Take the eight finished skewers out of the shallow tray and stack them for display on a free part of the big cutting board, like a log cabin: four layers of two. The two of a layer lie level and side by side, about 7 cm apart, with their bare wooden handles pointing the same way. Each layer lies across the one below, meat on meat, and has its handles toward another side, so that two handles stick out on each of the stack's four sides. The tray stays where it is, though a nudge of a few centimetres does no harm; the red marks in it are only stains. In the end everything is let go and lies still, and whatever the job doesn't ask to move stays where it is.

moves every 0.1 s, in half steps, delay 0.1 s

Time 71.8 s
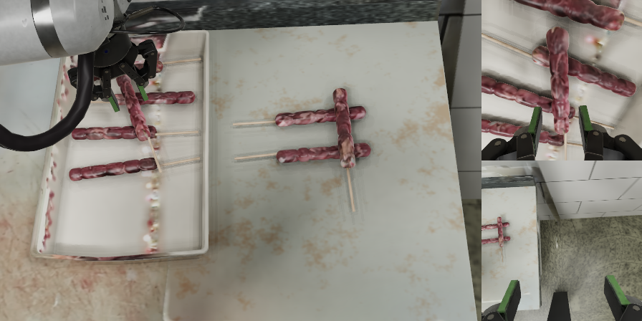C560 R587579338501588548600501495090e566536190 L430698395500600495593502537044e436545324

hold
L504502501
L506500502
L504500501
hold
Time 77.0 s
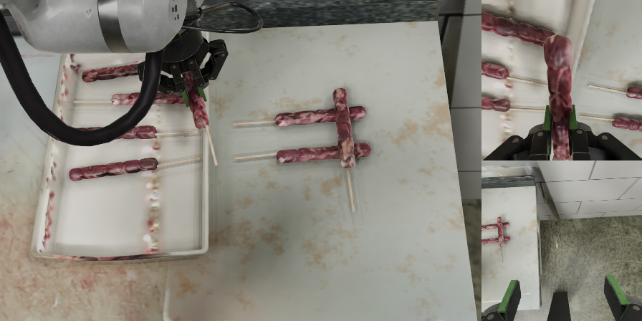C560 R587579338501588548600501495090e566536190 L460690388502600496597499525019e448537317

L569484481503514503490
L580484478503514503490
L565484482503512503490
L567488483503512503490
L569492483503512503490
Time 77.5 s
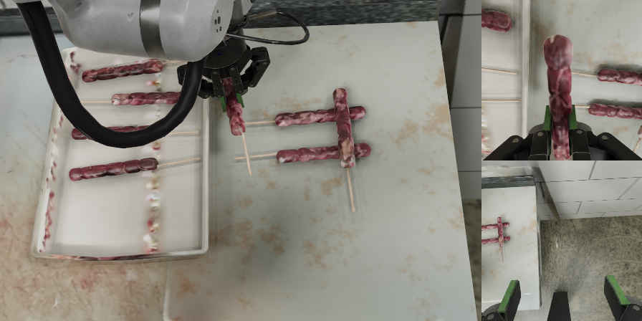C560 R587579338501588548600501495090e566536190 L475690384501600497598500518019e454536315

L579494482503514503490
L564496486503512503490
L566508487504512501490
L565522488504512501490
L563530490504510501490
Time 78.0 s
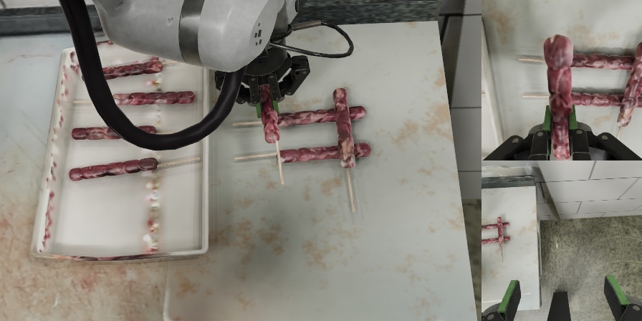C560 R587579338501588548600501495090e566536190 L488691380500600498599500511019e460537314

L555544494503510503490
L546548500503508503490
L535548509503508503490
L523536516504506501490
L513532520
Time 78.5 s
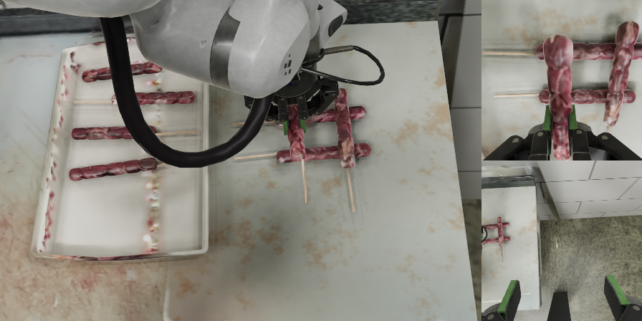C560 R587579338501588548600501495090e566536190 L497697376500600499600500506019e465541315

L507528520
L507526520501504502490
L507526519
L507520519
L506520518
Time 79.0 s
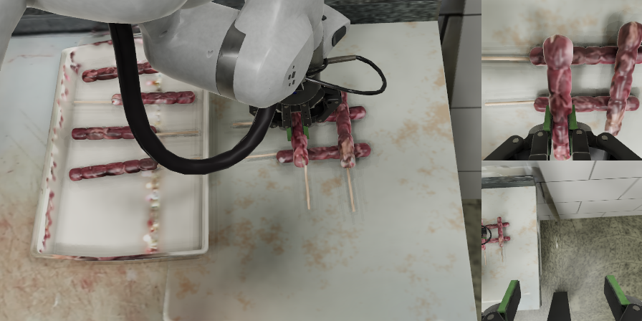C560 R587579338501588548600501495090e566536190 L498702376500600499600500505019e467544317

L506520518
L506522518
L506520518
L506514518
L506510518
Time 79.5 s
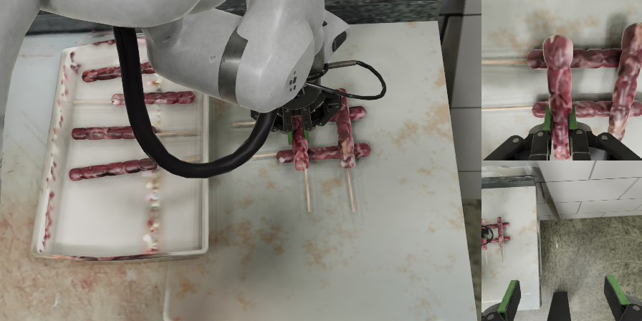C560 R587579338501588548600501495090e566536190 L498705376500600498600500505019e467547319

L506506518
L504504516
L504504516
L503504513
L502504509
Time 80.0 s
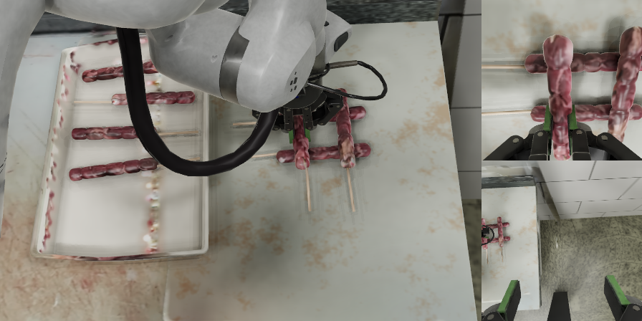C560 R587579338501588548600501495090e566536190 L498705378500600499600500504019e468547319

L501502504
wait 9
L499504498
L497510497
L497510497
L499514498
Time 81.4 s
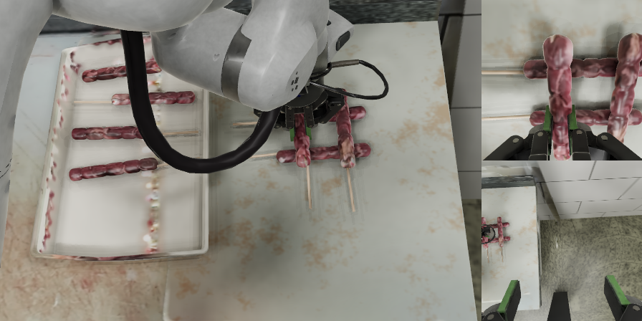C560 R587579338501588548600501495090e566536190 L499706379499600500600501504018e468549320

L498516499
L500514500
L501512502
L503508505
L503506505
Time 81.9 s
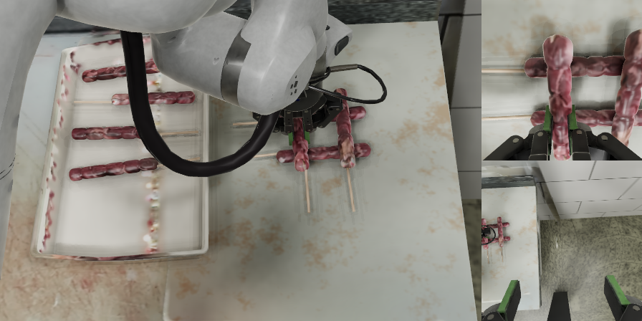C560 R587579338501588548600501495090e566536190 L498707378499600499600501504018e468549320

L503506505
L503506505
L503506505
L503506505
L501504502
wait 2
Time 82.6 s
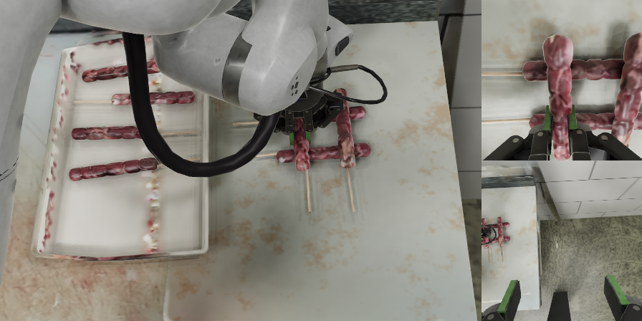C560 R587579338501588548600501495090e566536190 L498708378499600499600501504018e468550321

hold
hold
hold
L500498500500502500526
L500498500500502500526
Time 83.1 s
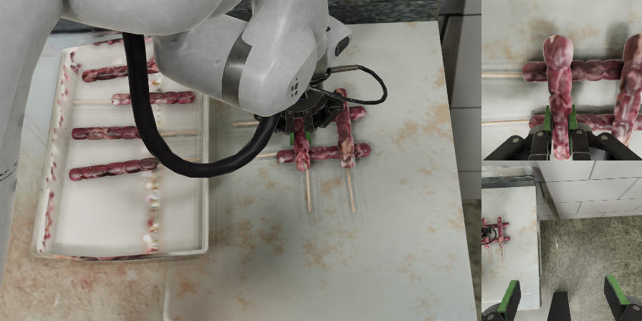C560 R587579338501588548600501495090e566536190 L498709378499600499600501504018e469550321

L500496500500502500526
L500496500500502500516
L498476499500502500506
L499456498
L483430495500514500500
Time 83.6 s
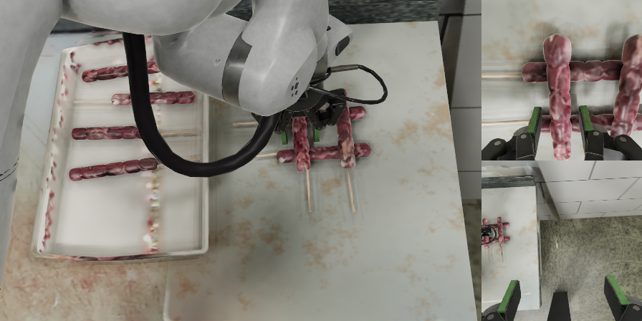C560 R587579338501588548600501495090e566536190 L499708379499600500600501504044e468550320

L461408490500526500500
L430414477498538501500
L403426468493544502500
L413448462491536502500
L409464459492540500500
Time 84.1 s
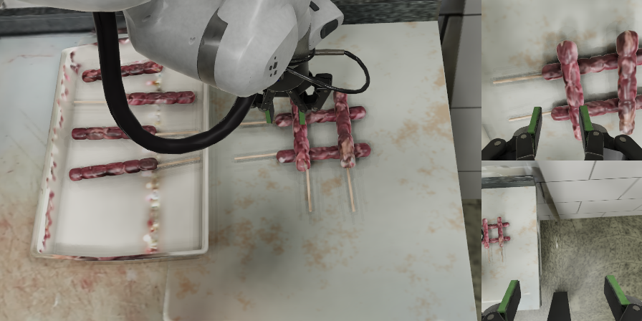C560 R587579338501588548600501495090e566536190 L492697381499600503599501487044e463542317

L412474458492546500500
L436480462494536500500
L432482467494538498500
L429482471497544497500
L419484470497550497500
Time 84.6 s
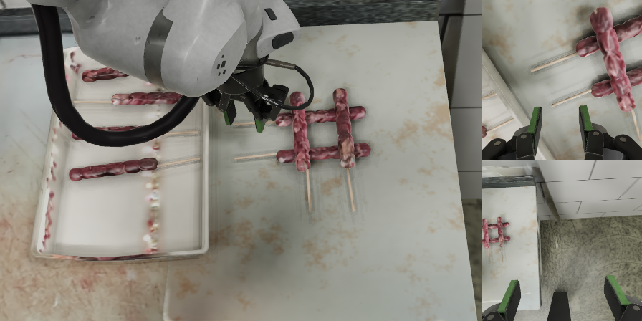C560 R587579338501588548600501495090e566536190 L477695378498600501593502464044e453538317

L410484472499554498500
L408484471499554498500
L410484472499556498500
L413482470499556496500
L414482473499556496500
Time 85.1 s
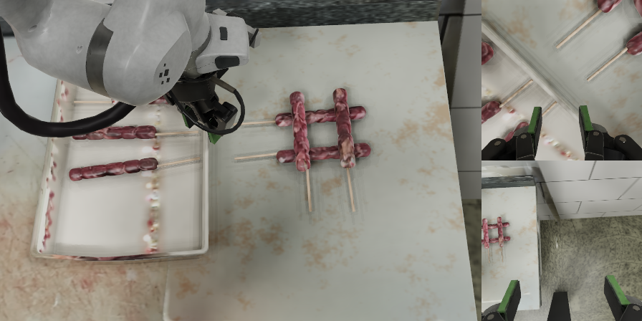C560 R587579338501588548600501495090e566536190 L460695376498600500577502436044e442536317

L414484473499556496500
L412484472499556498500
L410486472499556498500
L410488474499556498500
L410492474501556498500
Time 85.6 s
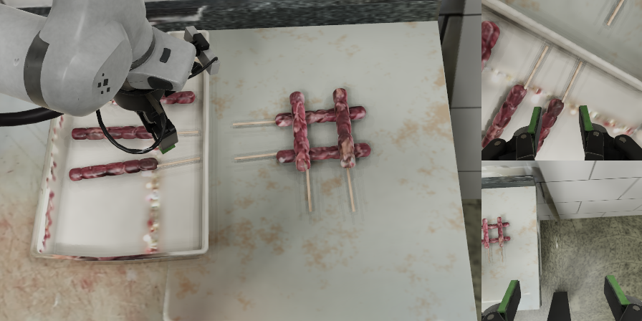C560 R587579338501588548600501495090e566536190 L443695374499600500550501414044e431535315

L412496474501552498500
L433496478499540498500
L446502479499534496500
L457506484499530496500
L463512484499528496500
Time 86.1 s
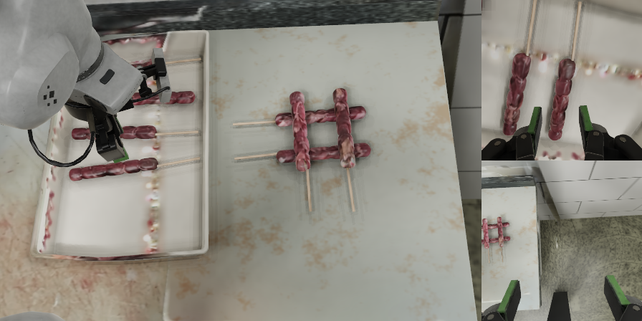C560 R587579338501588548600501495090e566536190 L427696371499600500526501403044e421535313

L476512487499520496500
L484518490499516496500
L491520494499514496500
L491522495499512498500
L490522497501512498500
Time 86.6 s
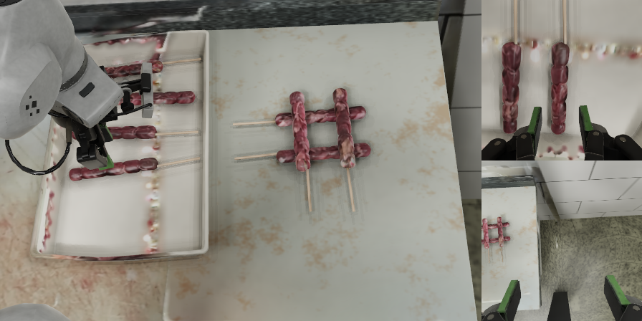C560 R587579338501588548600501495090e566536190 L423698369499600500515500401044e417536313

L489524501501510498500
L489526501501508498500
L491528502
L493522504
L493516504
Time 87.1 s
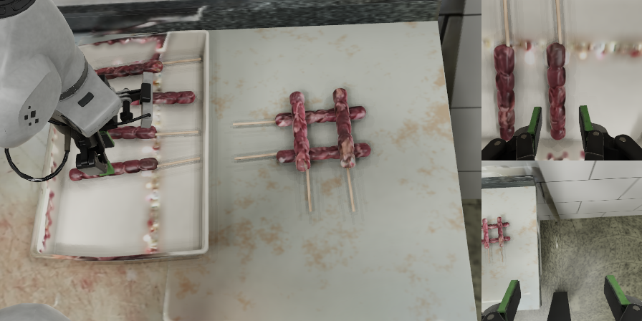C560 R587579338501588548600501495090e566536190 L422701369500600500512500401044e416538315

L495510505
L493506504
L493506502
L495506503
L498504501
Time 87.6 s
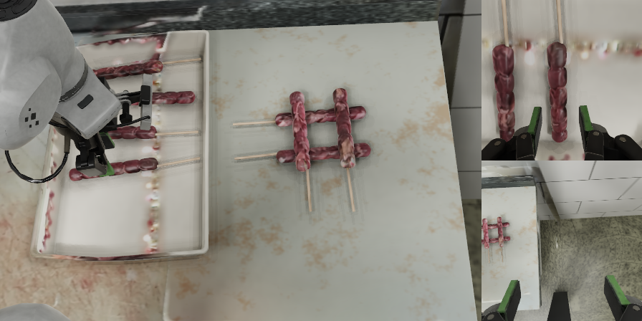C560 R587579338501588548600501495090e566536190 L422702369500600500511500401044e416540316

hold
hold
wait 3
L498514499
L498526501
L497532503
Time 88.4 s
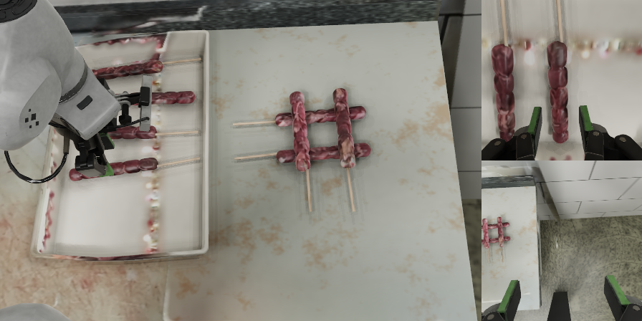C560 R587579338501588548600501495090e566536190 L421703369500600500510500400044e415541316

L499536504
L501532504
L501528504
L501524504
L501522504
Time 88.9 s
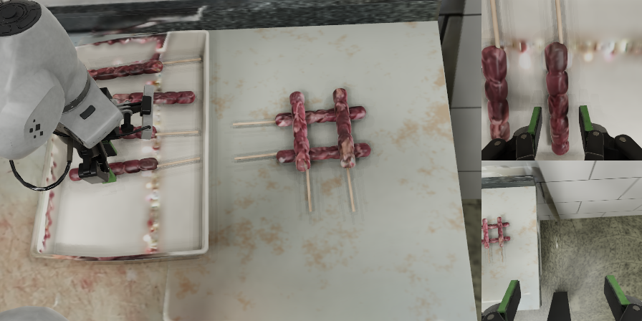C560 R587579338501588548600501495090e566536190 L421708369501600500510500400044e415545320

L501520502
L501520502
L501514502
L503508503
L503504503
